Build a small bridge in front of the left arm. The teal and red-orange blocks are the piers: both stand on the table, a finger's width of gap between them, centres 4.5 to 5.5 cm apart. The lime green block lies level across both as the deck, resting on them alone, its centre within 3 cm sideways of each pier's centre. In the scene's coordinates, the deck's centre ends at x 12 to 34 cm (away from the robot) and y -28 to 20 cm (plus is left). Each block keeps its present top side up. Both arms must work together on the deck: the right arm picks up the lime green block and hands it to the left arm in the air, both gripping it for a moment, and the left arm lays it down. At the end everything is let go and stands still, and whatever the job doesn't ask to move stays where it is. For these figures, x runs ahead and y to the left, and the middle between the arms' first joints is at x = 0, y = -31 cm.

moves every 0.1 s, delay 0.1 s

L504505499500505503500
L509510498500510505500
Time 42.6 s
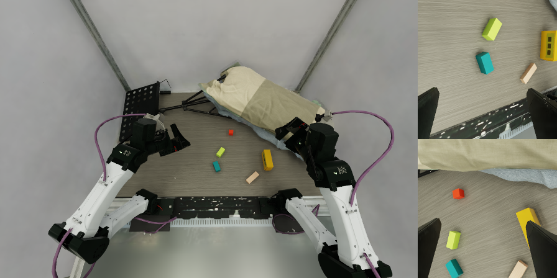C561 R576650337509549587582546466087 L470663332549563560580440497088

L513515497501514508500
L515516496502518509500
L516516495503519509500
L515516496504519509500
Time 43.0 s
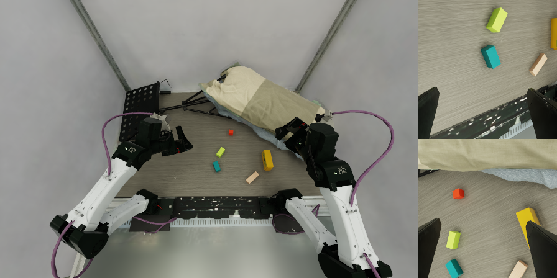C561 R576650337509549587582546466087 L473668331550568553584447488088

L517516496505520508500
L518515497506520508500
L518514498506520507500
L518513499507520507500
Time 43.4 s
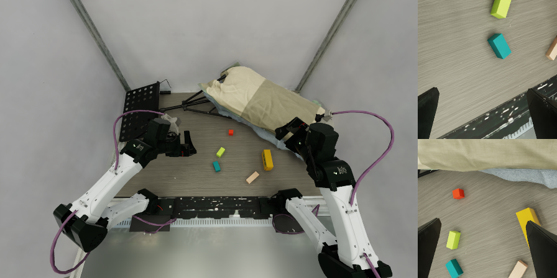C561 R576650337509549587582546466087 L476673329552572546585454475088

L517514499507520506500
L517514498508520506500
L518514498508520506500
L519514498508520505500
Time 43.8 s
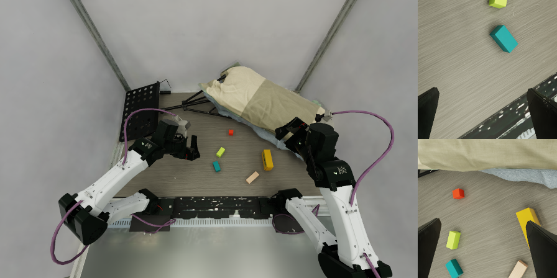C561 R576650337509549587582546466087 L480678327554574539582462458088

L518514499509519505500
L517515499509519504500
L517514499510519504500
L518513500510519504500
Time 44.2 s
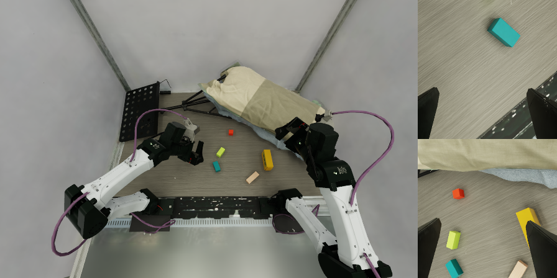C561 R576650337509549587582546466087 L484683326556576535577469444088

L519513500510519503500
L519513500510518503500
L518514500510518502500
L518514499511518502500
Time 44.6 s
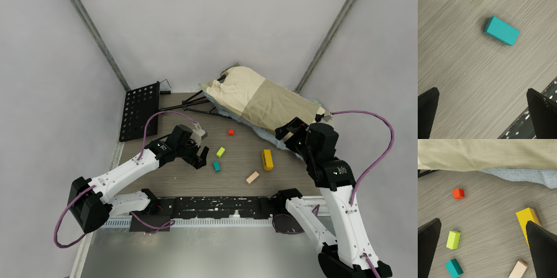C561 R576650337509549587582546466087 L487687325557576530568476431088

L518513500511518501500
L519513500511518501500
L519512500511518500500
L519513499511518500500
